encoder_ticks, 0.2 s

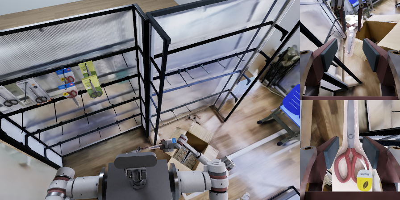R joints 121 -60 -133 -115 40 88 -48, 356 -164 601, 33 29 -90, 91 15 38, 41. L joints -70 -75 149 -114 -4 20 44, 315 -49 624, 42 -85 -31, -85 -25 -46, 44. Camera -124 -36 1995, 57 -4 -82, -5 -100 1
3422,1361,538,738,2506,3054,1498,41,1257,1190,3738,747,1997,2280,2552,44

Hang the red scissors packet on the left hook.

3444,1351,516,741,2514,3054,1456,0,1246,1179,3739,774,1990,2261,2554,46
